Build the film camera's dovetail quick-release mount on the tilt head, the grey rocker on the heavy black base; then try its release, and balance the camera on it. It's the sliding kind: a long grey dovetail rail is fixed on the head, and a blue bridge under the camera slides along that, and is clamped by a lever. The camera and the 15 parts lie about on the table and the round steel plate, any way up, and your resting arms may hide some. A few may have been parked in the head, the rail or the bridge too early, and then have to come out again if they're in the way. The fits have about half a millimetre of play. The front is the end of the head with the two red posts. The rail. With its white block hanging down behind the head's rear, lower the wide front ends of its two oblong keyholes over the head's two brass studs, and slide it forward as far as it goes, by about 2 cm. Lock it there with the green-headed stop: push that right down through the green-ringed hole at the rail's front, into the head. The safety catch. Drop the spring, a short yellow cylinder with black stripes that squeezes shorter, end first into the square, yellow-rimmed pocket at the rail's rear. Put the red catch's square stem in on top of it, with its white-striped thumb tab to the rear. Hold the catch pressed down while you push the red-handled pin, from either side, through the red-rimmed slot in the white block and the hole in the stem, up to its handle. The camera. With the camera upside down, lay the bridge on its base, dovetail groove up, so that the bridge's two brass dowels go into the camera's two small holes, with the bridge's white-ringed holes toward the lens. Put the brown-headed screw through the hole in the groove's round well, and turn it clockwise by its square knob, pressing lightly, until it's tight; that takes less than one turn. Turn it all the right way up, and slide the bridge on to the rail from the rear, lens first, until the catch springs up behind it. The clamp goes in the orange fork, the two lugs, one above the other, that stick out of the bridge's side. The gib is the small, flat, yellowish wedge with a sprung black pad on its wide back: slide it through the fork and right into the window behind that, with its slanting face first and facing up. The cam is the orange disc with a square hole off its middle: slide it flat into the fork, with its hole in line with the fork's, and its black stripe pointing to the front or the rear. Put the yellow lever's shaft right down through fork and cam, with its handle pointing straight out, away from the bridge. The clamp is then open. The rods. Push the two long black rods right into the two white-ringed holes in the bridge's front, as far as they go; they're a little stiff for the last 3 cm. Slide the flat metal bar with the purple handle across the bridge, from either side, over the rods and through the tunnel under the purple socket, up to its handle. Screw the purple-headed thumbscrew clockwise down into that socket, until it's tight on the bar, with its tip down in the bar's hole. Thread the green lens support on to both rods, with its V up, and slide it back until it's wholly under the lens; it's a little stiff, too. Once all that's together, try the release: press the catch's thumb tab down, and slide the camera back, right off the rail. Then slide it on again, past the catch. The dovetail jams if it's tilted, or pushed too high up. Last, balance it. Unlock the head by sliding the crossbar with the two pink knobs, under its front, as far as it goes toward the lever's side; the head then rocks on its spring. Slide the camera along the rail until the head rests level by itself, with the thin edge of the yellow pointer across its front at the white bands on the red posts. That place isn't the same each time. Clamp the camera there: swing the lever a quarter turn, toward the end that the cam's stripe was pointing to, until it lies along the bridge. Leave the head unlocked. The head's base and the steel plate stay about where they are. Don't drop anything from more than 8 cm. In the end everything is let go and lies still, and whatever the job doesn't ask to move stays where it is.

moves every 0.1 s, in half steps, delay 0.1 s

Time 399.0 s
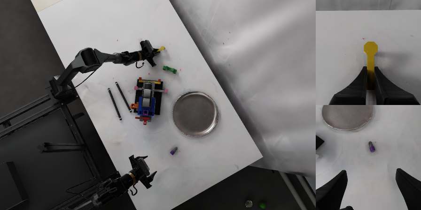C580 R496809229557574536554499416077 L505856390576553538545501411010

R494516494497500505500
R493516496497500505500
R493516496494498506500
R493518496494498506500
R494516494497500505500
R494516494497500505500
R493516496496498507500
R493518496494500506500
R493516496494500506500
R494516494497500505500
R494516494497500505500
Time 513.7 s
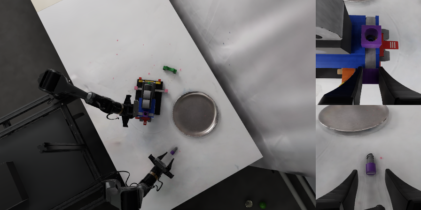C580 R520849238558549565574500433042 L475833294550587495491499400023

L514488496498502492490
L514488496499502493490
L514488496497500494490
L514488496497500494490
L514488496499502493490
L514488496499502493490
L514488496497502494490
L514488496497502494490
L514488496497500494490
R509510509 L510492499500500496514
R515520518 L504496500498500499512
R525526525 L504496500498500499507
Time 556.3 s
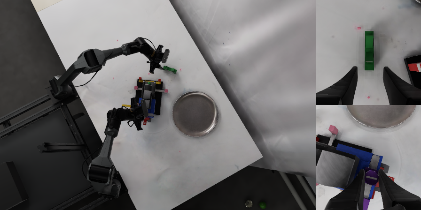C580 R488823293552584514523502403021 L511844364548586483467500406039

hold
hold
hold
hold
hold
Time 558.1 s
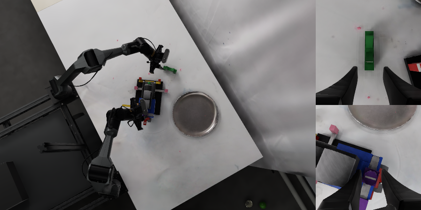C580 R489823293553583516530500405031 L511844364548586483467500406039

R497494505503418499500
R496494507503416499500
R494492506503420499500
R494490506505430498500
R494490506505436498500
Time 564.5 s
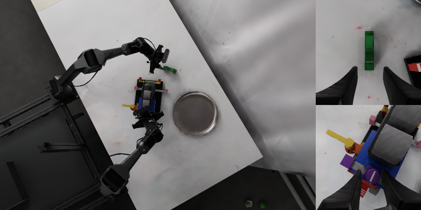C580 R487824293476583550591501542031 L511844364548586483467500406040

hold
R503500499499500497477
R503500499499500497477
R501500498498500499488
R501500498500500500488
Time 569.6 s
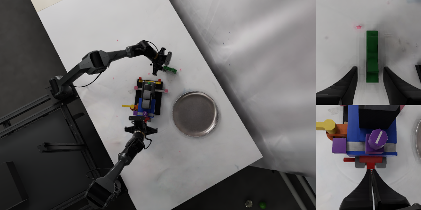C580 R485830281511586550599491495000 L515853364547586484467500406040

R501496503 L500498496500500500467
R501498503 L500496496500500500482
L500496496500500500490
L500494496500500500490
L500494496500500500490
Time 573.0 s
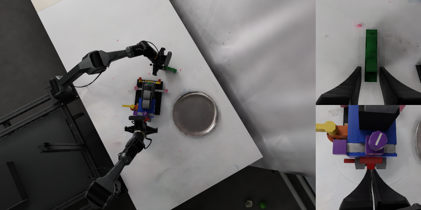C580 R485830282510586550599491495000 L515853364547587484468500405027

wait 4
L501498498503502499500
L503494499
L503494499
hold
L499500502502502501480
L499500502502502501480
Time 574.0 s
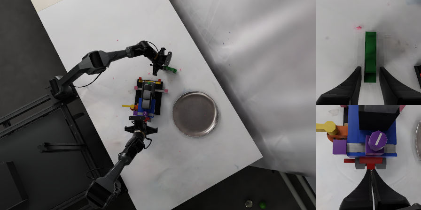C580 R485830282510586550599491495000 L515852364548586484468500405022

L499502502502502501491
L499502502502500501491
L499502502502500501491
L501504503
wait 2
L499504502
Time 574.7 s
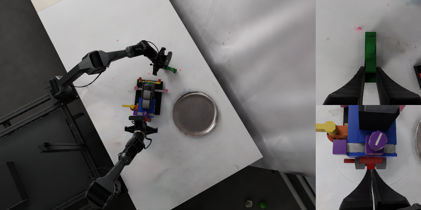C580 R485830282510586550599491495000 L515851364548587484467501405017

L499506502
L499506502
L499504502
L499504502
L499506502
L500506500
L499504502
L499506502
L499506502
L499506502
L499506502
L499506502
L500504500
L500504500
L500504500
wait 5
L500478500
L500456500
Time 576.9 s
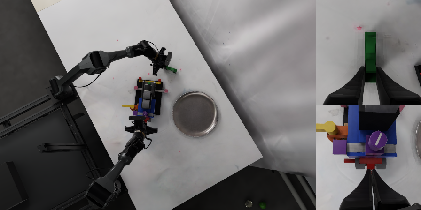C580 R485830282510586550599491495000 L515852364547587485468501405017

L493430501501494494490
L487408502503488490490
L448404491502476492490
L410412480500466496490
L384440461498466499490
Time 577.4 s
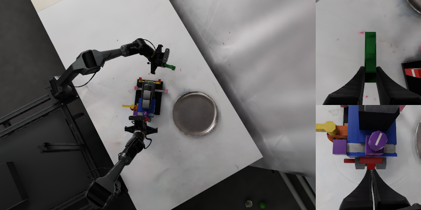C580 R485830282510586550599491495000 L510838363550586489476502403017

L375464449497470501490
L397484443497482501490
L418494441499492502490
L453498440
L476496436
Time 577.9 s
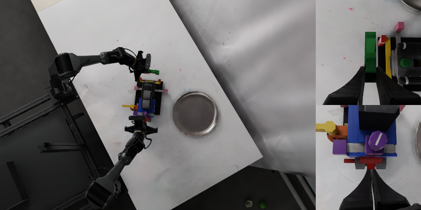C580 R485830282510586550599491495000 L488832351549587495490500401017

L491496458
L496496482
L498496499
L499496506
L497496505
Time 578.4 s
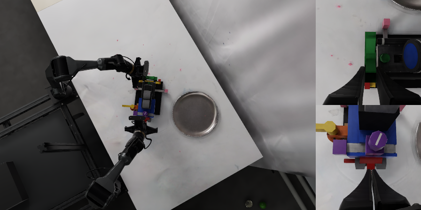C580 R485830282510586550599491495000 L486831343548587495489500401017

L498496503
L498498503
L498498503
L498498503
L498498503
L500498504
L500498504
hold
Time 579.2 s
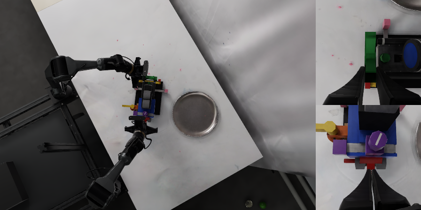C580 R485830282510586550599491495000 L486831344549587495490501401017

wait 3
L498500499
L497500496499500497490
L498502495
L499502490500500496490
L500500488
L501498487
L502498485
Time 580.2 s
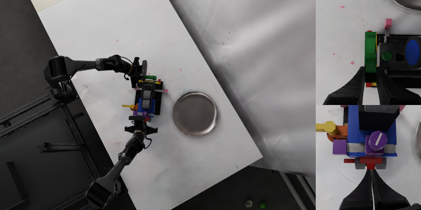C580 R485830282510586550599491495000 L485831344551586497491501400017

L502500485
L502500485
L502500485
L500500484
L500500484
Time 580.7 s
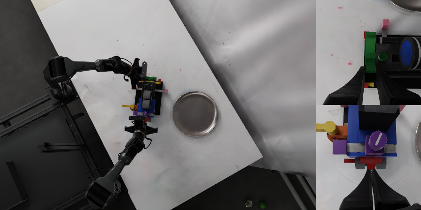C580 R485830282510586550599491495000 L485831342551586496491501400017

L501500487
L501500487
L500500488
L500500488
L500500488
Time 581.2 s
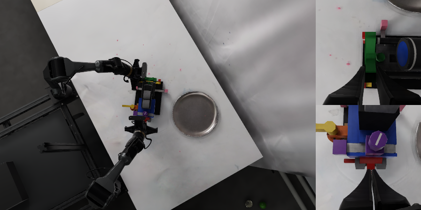C580 R485830282510586550599491495000 L486831341551586497491501400017

L499500490
L500500491
L499500493
L499500493
L499500493
L499500493
L499500493
L499500493
L500500496
hold
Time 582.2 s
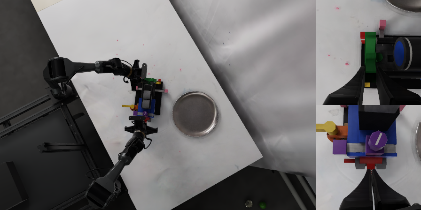C580 R485830282510586550599491495000 L485831340551586496491501400017

hold
L499500493
L499502486
L499502481499502502490
L498502478
L497502476
L497502469
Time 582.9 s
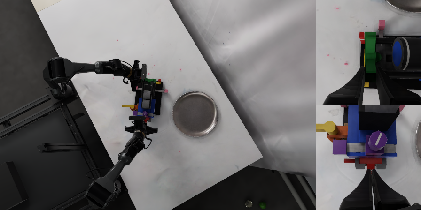C580 R485830282510586550599491495000 L485831340551586497491502400017

L496502470
L497502473
L497502476
L497502477
L497502477
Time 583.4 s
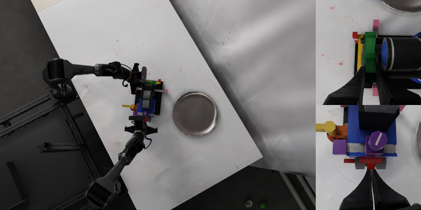C580 R485830282510586550599491495000 L485831335551586496491501400017

L497502476
L498502478
L497502476
L497502476
L498502478
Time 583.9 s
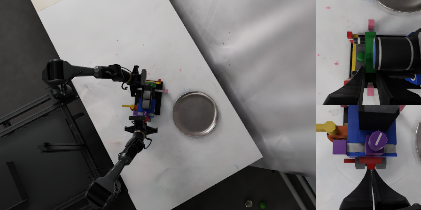C580 R485830282510586550599491495000 L485831332551586496491501400017

L498502478
L497502477
L498502478
L498502478
L497502477497502501490
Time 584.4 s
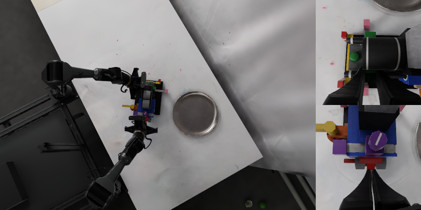C580 R485830282510586550599491495000 L484831329551586496491501400017

L498502478
L498502483
L499502486
L499502490
L498502492
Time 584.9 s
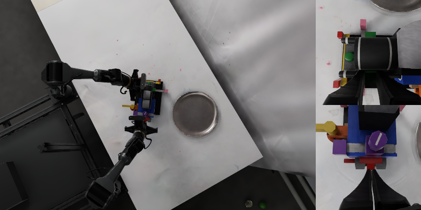C580 R485830282510586550599491495000 L484831327551586496491501400017

L498502492
L499502493
L499502493
L499502493
L499502493
L499502493
L499502493
L499502493
L498502495
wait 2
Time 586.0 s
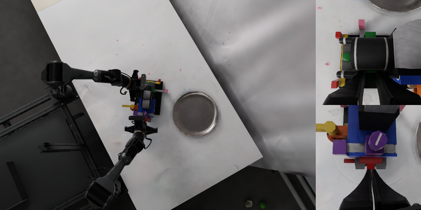C580 R485830282510586550599491495000 L484831326551586495490500401017

hold
L500500504500500500514
L501498507500500500508
L501500507
L500500509
R502512501500502496500 L489482512
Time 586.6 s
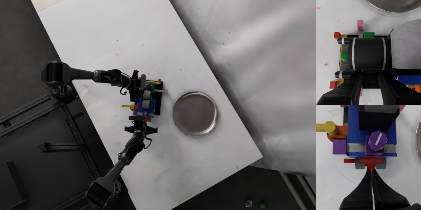C580 R485830282510586550599491495000 L484831326551586494490500401025

R503524502501504494500 L478464515
R508536502502504492500 L475448525497492498500
R509544500502504492500 L478438536493484496500
R505536498501502494500 L489448549469464499500
R500528500 L498458556446446502500
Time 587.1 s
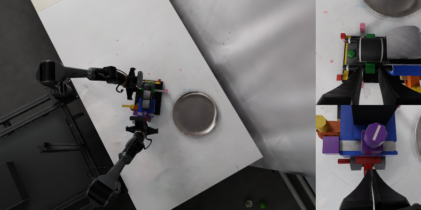C580 R487835282514585551599488492000 L481822328553584494493497400025

R496522500 L512470552426436505500
R496522500 L523478545415434508500
R495522497 L532490536407438510500
R495524497 L540498531403442510500
R494522494 L545514525404448513500
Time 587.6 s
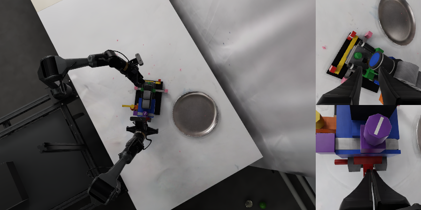C580 R487838282516584552599487491000 L485817336557578474535449422025

R492520493 L550526521404454516500
R492518493 L537544503427470517500
R492516493 L524558490449484517500
R492516493 L510540490473494512500
R492516493 L504520497487498507500
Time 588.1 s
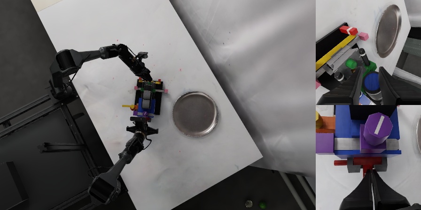C580 R487839282516583553599486491000 L492825338559566453558425468025

R492516493 L502502501
R492516493 L503498504
R492516493 L502498505
R492514493 L500500504
R492514493
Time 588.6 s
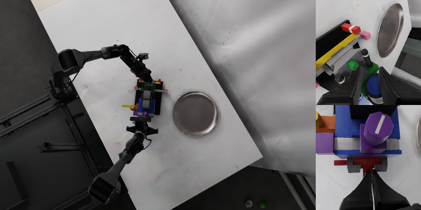C580 R487839282516583553599486491000 L493827337558565452559425471025

R492514493 L500500504
R492514493 L500500504
R493512492 L500500504
R493512492 L500502504
R492512493 L500500504
R492512493
R493512492
R492512493 L500502504
R492512493 L500502504
R492512493
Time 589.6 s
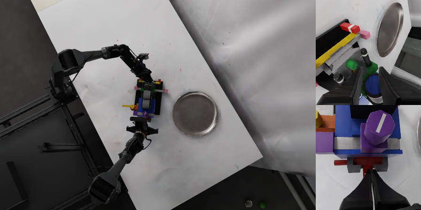C580 R487839282516583553599486491000 L493827337558565451559425471025

R492512493
R493512492
R493512492
R492512493
R492512493
R492510493
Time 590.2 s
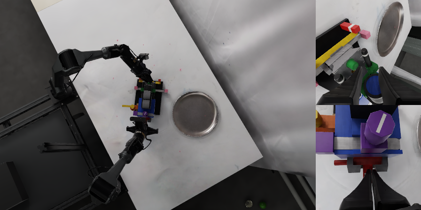C580 R487839282517583553599486491000 L493827337558565450559425471025

R492510493
R492510493
R492510493
R492510493 L500500500500500500475
R492510493 L500500500500500500475
R494510494 L500500500500500500489
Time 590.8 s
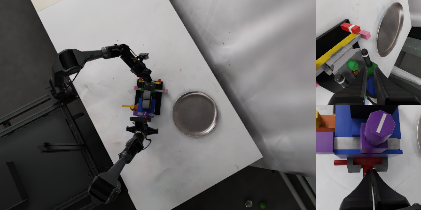C580 R487839282517583553599486491000 L493827337558565450560425472006

R494510494
R494510494
R494510494
R494510494 L498504495
R494510494 L499506490
R494510494 L499510486
R494510494 L498512483
R494510494 L499512481
R494510494 L498510483504502497500
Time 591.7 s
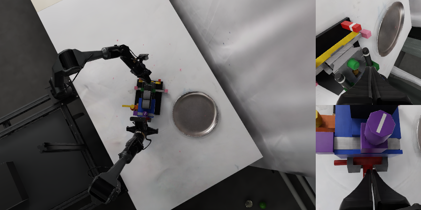C580 R487839282517583553599486491000 L492828336558564450560425473000

R494510494 L499508481
R494510494 L497504480504504497500
R494510494 L498500483
R494510494 L496498482
R494510494 L497498480
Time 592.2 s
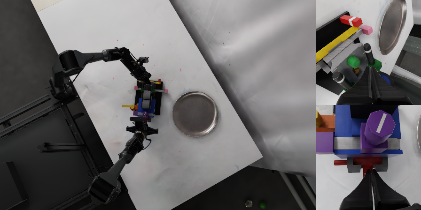C580 R487839282517583553599486491000 L492829333557565449560425472000

R494510494 L497498480501502498500
R494510494 L498498478
R494510494 L497498473
R494510494 L496498470
R494510494 L495498472
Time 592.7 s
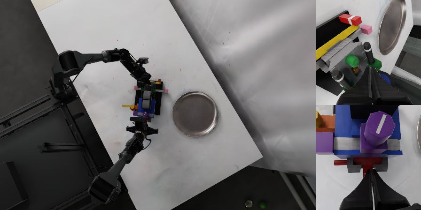C580 R487839282517583553599486491000 L492829332558565450560425472000

R494510494 L494498474500506500500
R494510494 L494498474500508500500
R494510494 L494498474500508500500
R494510494 L494498474500506500500
R494510494 L494498474500506500500
R494510494 L494498474500508500500
R494510494 L494498474500508500500
R494510494 L494498474500506500500
R494510494 L494498474500506500500
R494510494 L494498474500508500500
R494510494 L494498474500508500500
R494510494 L494498474498506499500
R494510494 L494498474498508499500
R494510494 L492498473500508500500
R494510494 L492498473500508500500
R494510494 L494498474500506500500
R494510494 L494498474500508500500
R494510494 L494498474500508500500
R494510494 L494498474500506500500
R494510494 L494498474500506500500
R494510494 L494498474500508500500
R494510494 L494498474500508500500
R494510494 L494498474498506499500
R494510494 L492498473498508499500
R492512493 L492498473500508500500
R492512493 L492498473500508500500
R494512494 L492498468500506500500
R494512494 L493498464500506500500
R492512493 L493500459500506500500
R492512493 L493500459498506499500
